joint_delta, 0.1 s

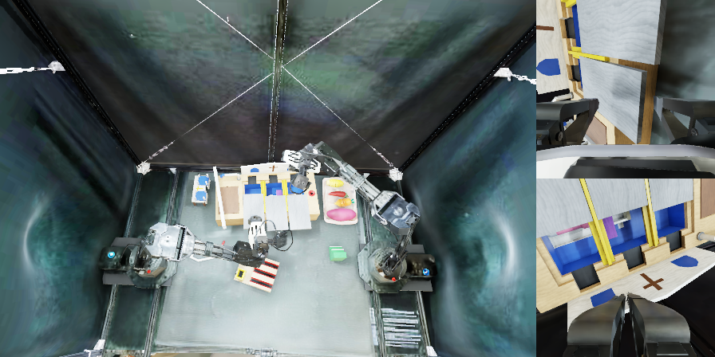R joints -46 17 -16 12 70 -127, 341 -78 207, 10 35 -93, 16 92 36, 0. L joints -2 25 8 52 74 -31, 147 61 90, 76 6 -65, -64 -7 -76, 65. Camera -198 29 1249, 43 -2 -90, 2 -100 3

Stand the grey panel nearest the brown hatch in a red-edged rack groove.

L505509497499502500501
